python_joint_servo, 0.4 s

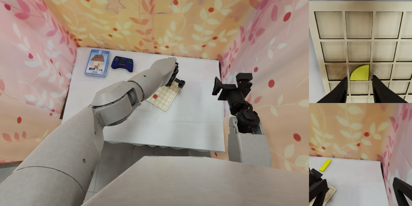R joints 31 -3 -3 126 -4 -27 0, 442 -248 351, 92 -1 -38, -1 -100 0, 89. L joints 41 3 -75 -35 -37 5 58, 570 -25 21, -2 0 -100, -85 52 2, 33. Torso joints -70. Base. Head 0 74. Camera 159 59 942, 28 0 -96, 1 -100 0
right.servo_j([0.544, -0.053, -0.054, 2.198, -0.066, -0.476, 0.009])
right.gripper.move(0.089)
left.servo_j([0.718, 0.054, -1.315, -0.609, -0.639, 0.084, 1.005])
left.gripper.move(0.033)
torso.move(-0.070)
base.move(0.000, 0.000, 0.000)
head.move(0.000, 1.286)

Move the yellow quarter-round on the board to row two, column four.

left.servo_j([0.722, 0.036, -1.314, -0.568, -0.638, 0.067, 0.994])
left.gripper.move(0.034)
head.move(0.000, 1.285)
